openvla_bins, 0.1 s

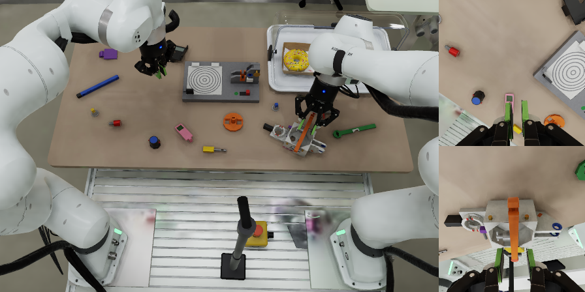R 272 -57 1078, -22 77 59, 89 41 -21, 36. L -177 -220 1036, 0 40 92, 72 -64 28, 16. Camera 1051, 0 -42 -91

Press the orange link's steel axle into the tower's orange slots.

127 131 130 128 128 128 106 128 128 128 128 128 128 48
